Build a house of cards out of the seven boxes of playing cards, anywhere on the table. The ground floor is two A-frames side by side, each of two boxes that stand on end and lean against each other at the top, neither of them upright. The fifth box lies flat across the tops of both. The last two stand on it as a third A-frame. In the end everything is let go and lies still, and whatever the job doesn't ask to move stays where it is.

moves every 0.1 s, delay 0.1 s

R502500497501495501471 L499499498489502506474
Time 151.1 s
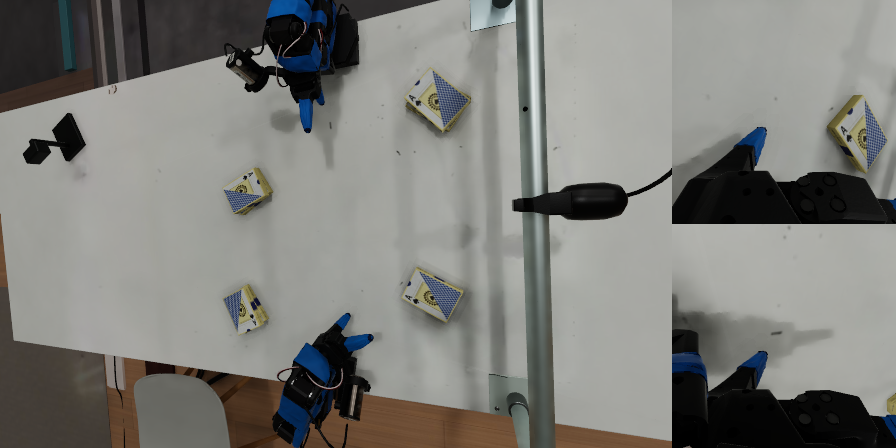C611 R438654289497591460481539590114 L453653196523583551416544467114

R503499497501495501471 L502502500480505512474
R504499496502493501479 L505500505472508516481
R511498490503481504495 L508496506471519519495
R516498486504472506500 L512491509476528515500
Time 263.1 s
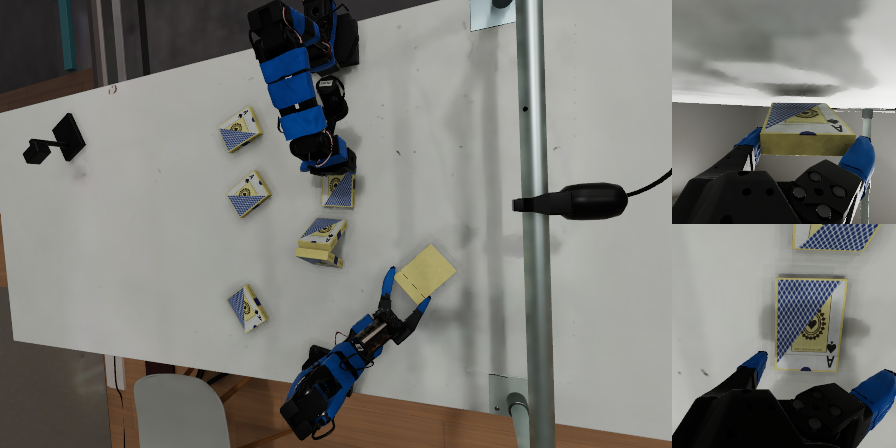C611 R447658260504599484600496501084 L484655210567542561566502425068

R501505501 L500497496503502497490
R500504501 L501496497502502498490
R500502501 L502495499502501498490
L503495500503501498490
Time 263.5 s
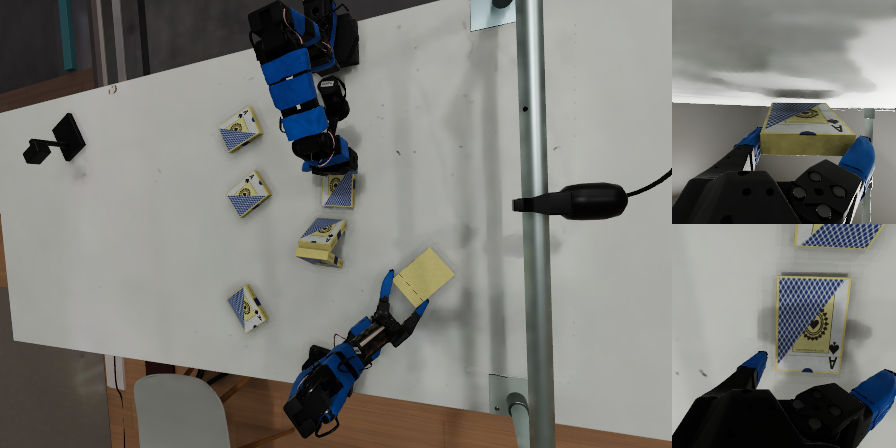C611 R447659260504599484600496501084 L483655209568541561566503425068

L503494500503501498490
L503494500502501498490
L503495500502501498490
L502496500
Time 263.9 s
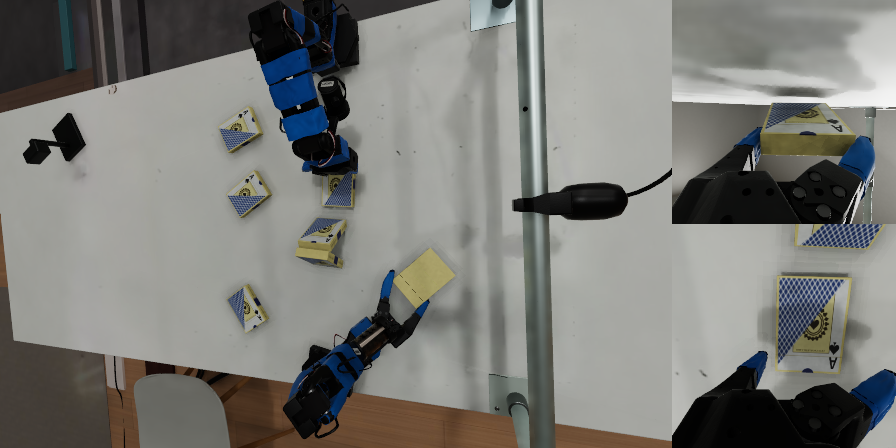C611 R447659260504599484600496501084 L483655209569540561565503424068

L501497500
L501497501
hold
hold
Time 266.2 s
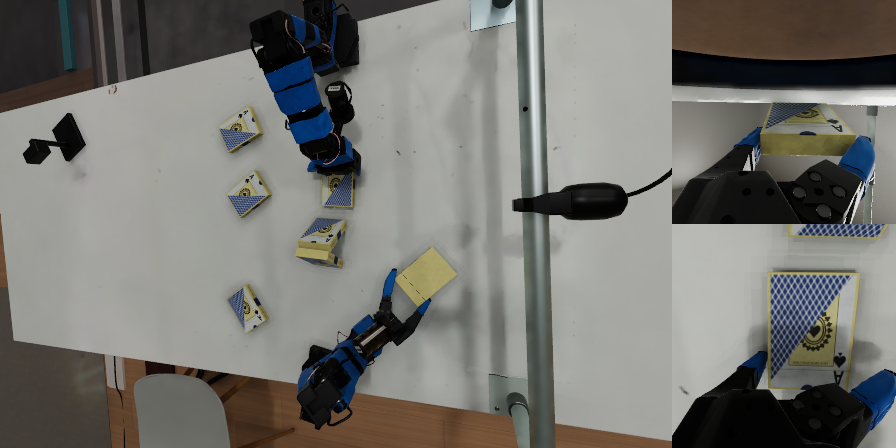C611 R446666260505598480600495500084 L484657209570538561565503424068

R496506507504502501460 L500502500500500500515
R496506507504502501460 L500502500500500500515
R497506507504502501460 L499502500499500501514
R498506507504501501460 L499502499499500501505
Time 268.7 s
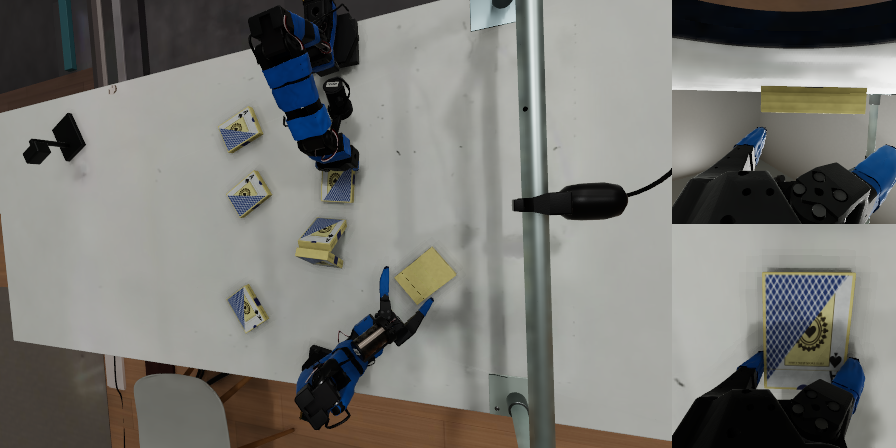C611 R445666264504599485600496498064 L485653210572531563565503424082

R497466494489494500490 L498488504498498501500
R496462489484486501490 L496489505497497503500
R494463489482478503490 L494492504496497506500
R493466490483474506490 L491493504495496506500
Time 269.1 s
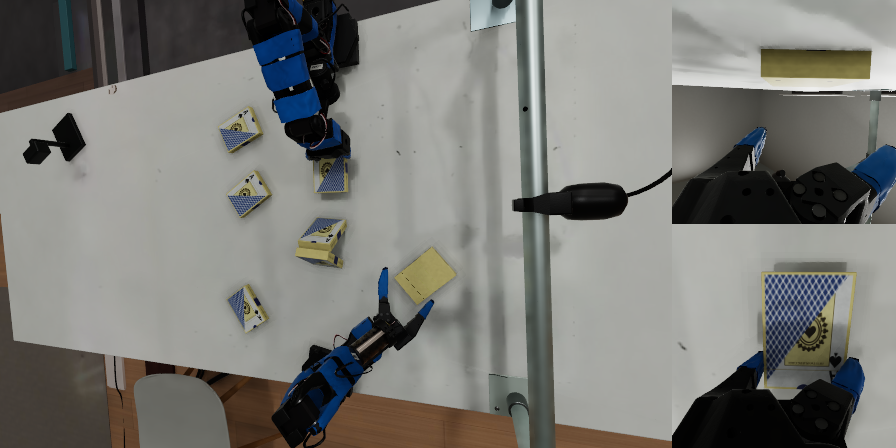C611 R443659268503599484599498510064 L485649210570535562565503424082

R493467491485471508490 L489493504495495505500
R494470490482470509490 L486493504495494505500
R495472489478469510490 L484493504495494506500
R497476489479468512490 L481494502495494506500
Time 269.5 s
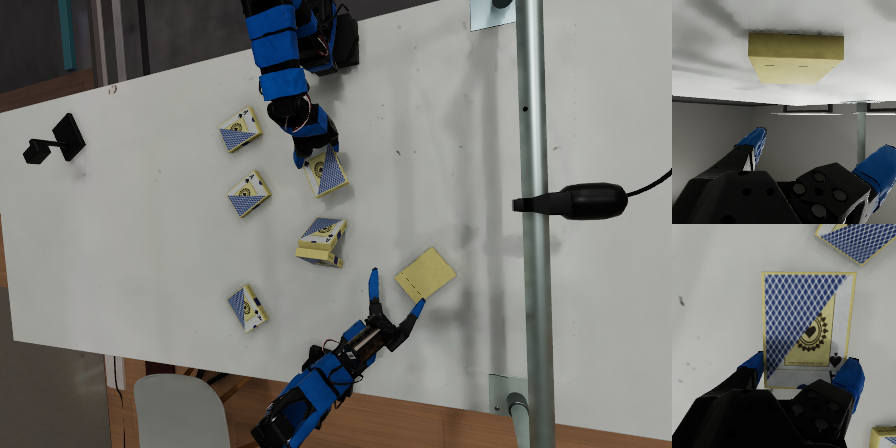C611 R441651268503596474586511550064 L481646211563546562569503427082

R498478489481468514490 L480494501496493505500
R499479490483468515490 L479495500495493505500
R498478490483469516490 L478497498494493506500
R498478490482469517490 L476497498495492505500
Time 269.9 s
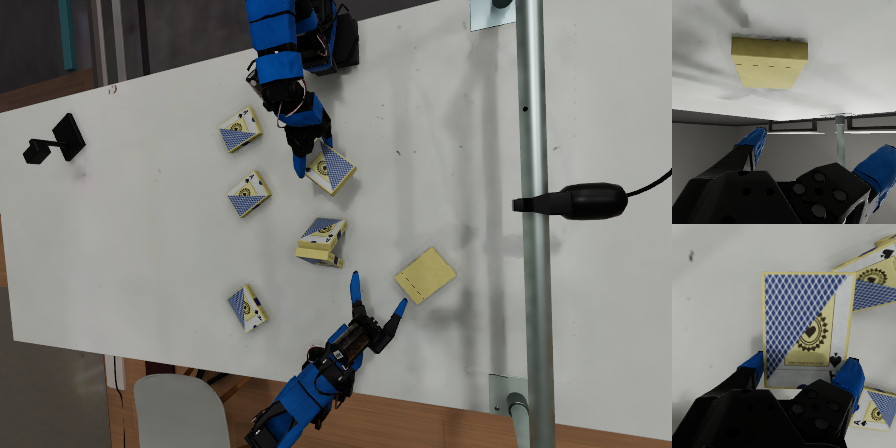C611 R441648267502592462549532581064 L474644211554556563574504433082

R498478490482470518490 L475497499495490504500
R499479491483470519490 L474497503496488503500
R499478492483471520490 L472498507498485502500
R499478492483471521490 L469497511500482501500
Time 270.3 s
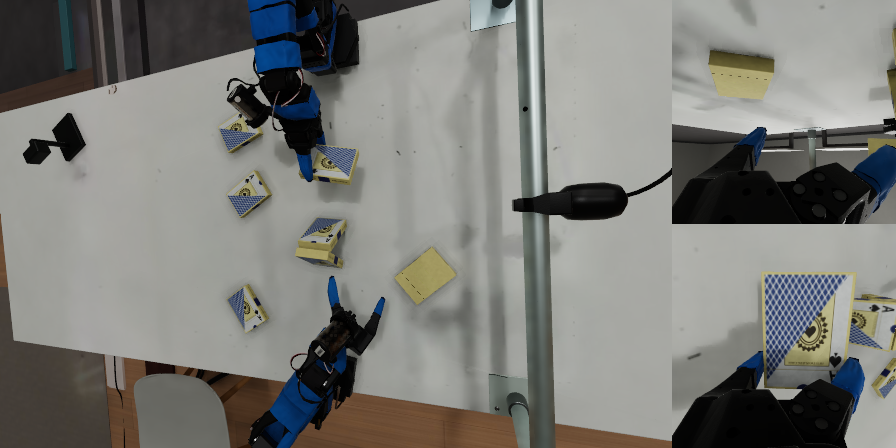C611 R441646267501587452500548587064 L464643211541564565583504444082

R498478493483472522490 L467497513500480500500
R498480493483474522490 L465497512500479500500
R498481492483475523490 L464497510501480500500
R497483491483477523490 L464497507501480500500
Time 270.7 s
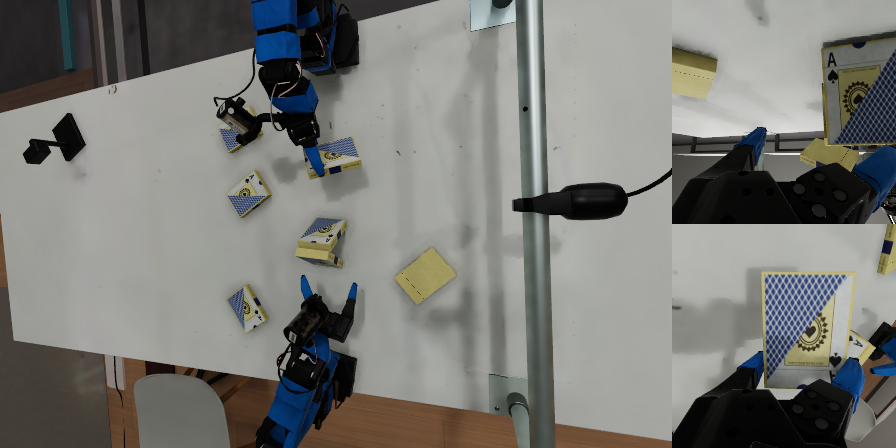C611 R440645267499581442451550571064 L450644215521566572595504469082

R496484491483479523490 L464496505501480500500
R496486492484480524490 L467497504501481500500
R496485491483480525490 L470497505502483500500
R496486491484481526490 L478499506501488500500
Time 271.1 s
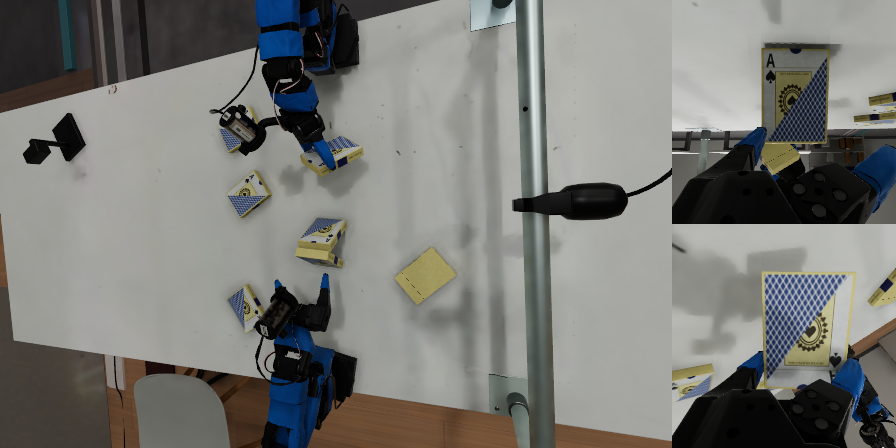C611 R438646266496573431418537543064 L436643217501566576600504495082

R495486491484482526490 L484500507501492500500
R495485491485484525490 L490500508502496501500
R495485492486486523490 L495500508
R496485492487491517490 L497499506
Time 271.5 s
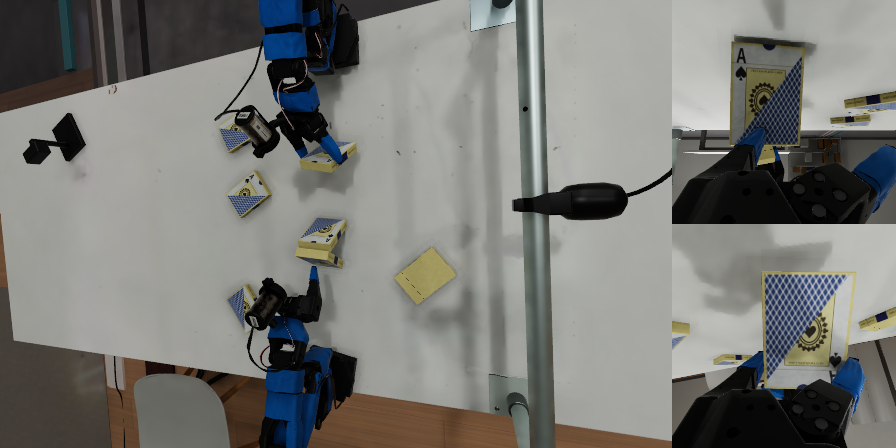C611 R436647264494564423402509516064 L431644220494565575600504503082

R497484492488494512490 L497499504
R497483493490497507490 L497498503
R498484494491499504490 L497498501
R499484494492499503490 L497497501
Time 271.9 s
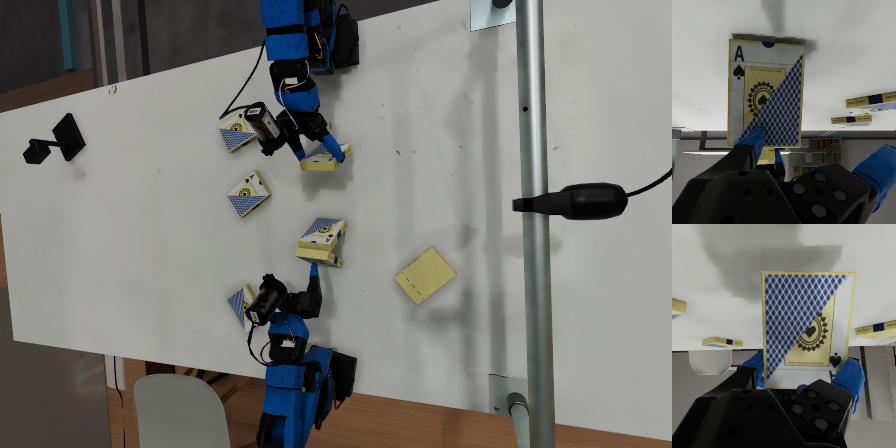C611 R435647264492560420400498508064 L431644221494565575600505503082

R499482493491499503490 L497498501
R499482493491499502490 L497498501
R499482493491499502490 L498498501
R499486495493500502490
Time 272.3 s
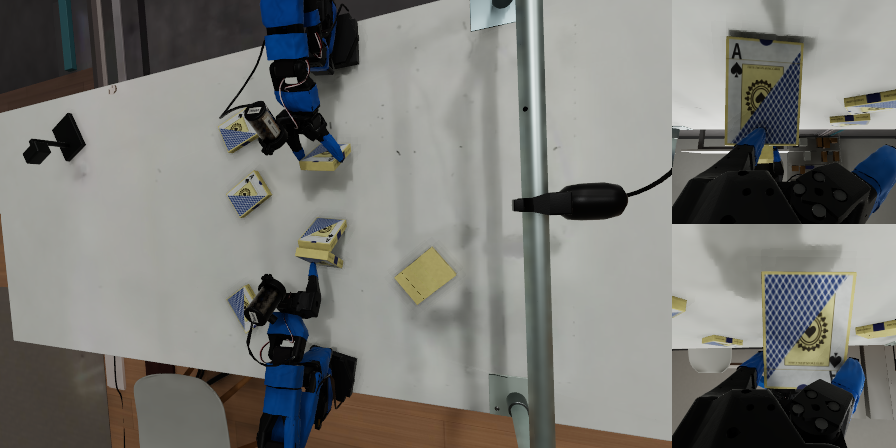C611 R435646263492558419400498508064 L431644221494565576600505504082

R499491497496500501490
R499495498
R499497499
hold
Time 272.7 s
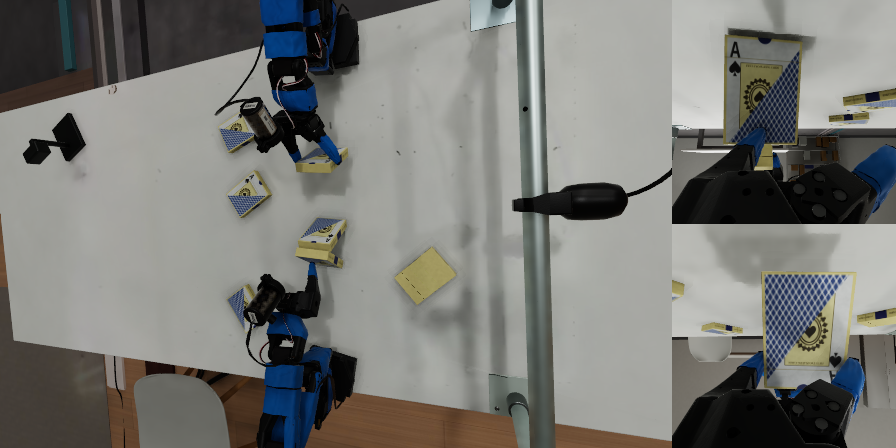C611 R435644262492554416400497508064 L430644221493565576600505505082

hold
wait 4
L500500501
L500500502
L500502502
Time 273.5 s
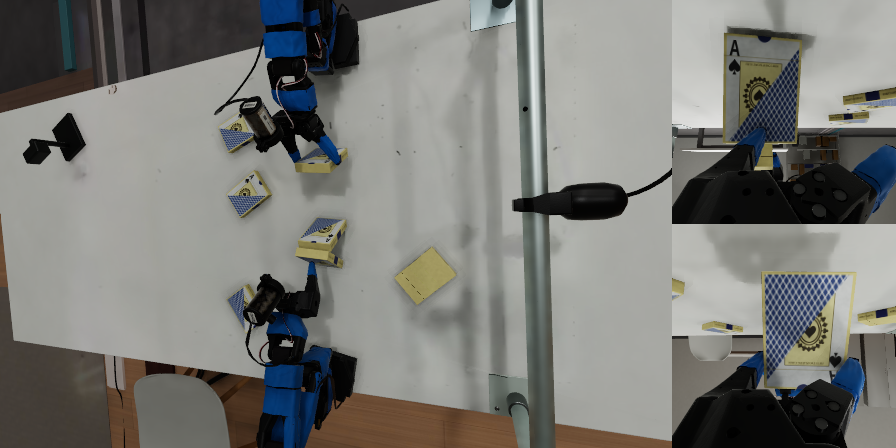C611 R435643262492554416400497508064 L430644221493564576600505505082

L500501502
L500501502
L500501503
L500501502
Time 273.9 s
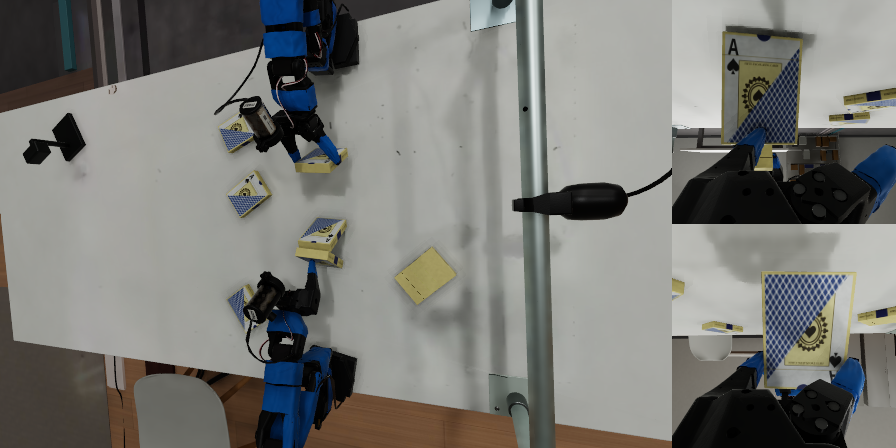C611 R435643262492554416400497508064 L430644222493564576600505505082

L500500502
hold
L500501501
hold
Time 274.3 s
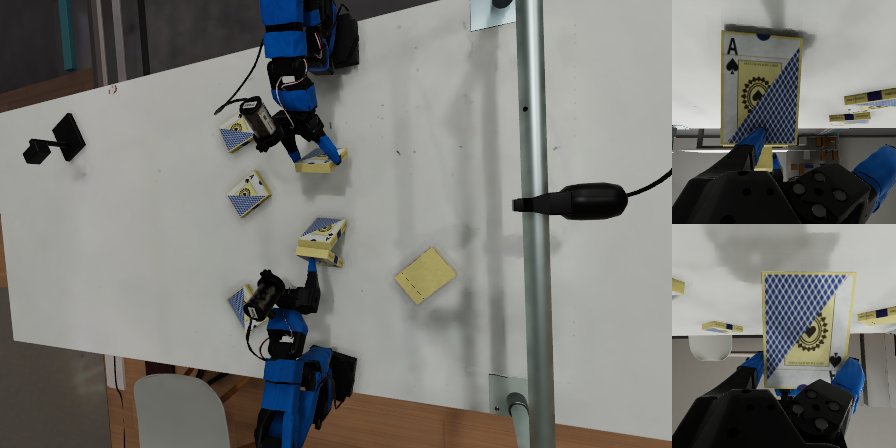C611 R435643262492554416400497508064 L430644223493564576600505505082

hold
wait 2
L501500501
hold
L500500501
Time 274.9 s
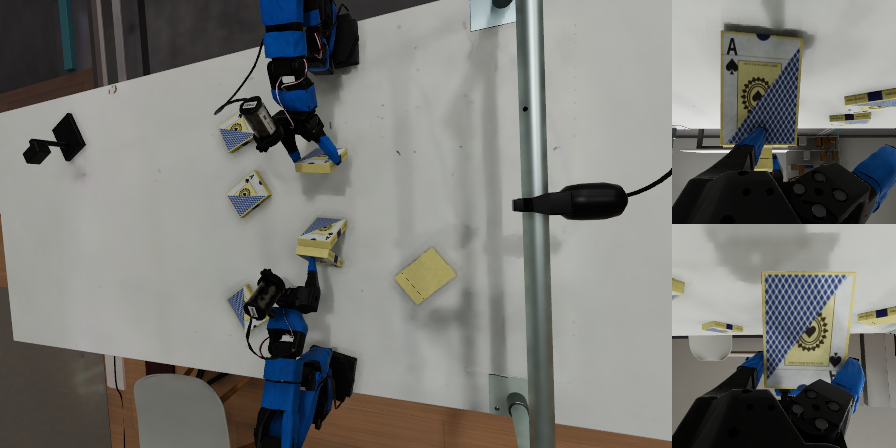C611 R435643262492554416400497508064 L430644223493565576600505505082

L500500502
hold
hold
hold
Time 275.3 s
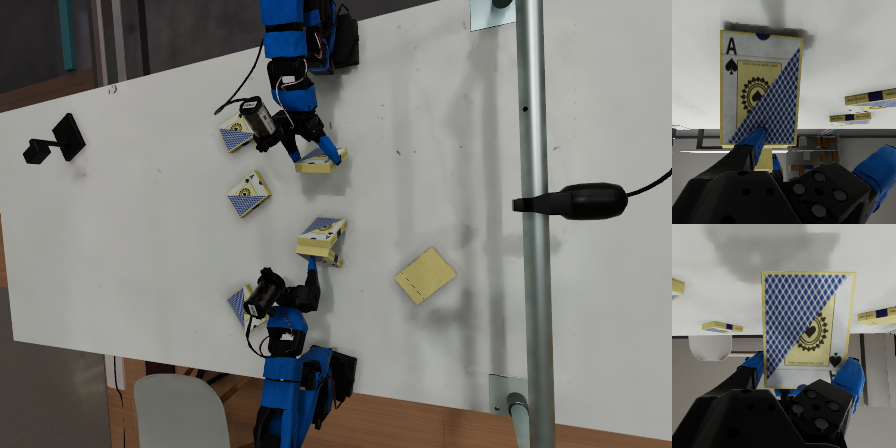C611 R435643262492554416400497508064 L430644224493565576600505505082

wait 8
L500501500
hold
hold
hold
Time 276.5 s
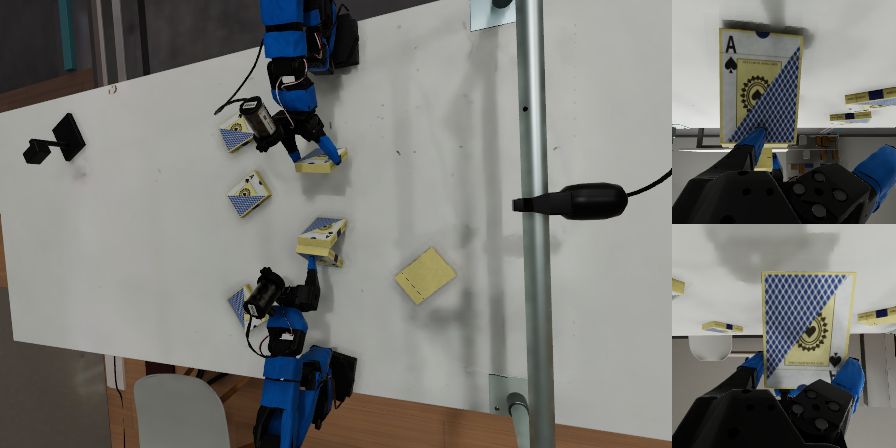C611 R435643262492554416400497508064 L430644224493564576600505505082

L500500498
L501500496
L499499493500499500500
L497499490499498500500
L487500488498493500500
L479500487497488499500
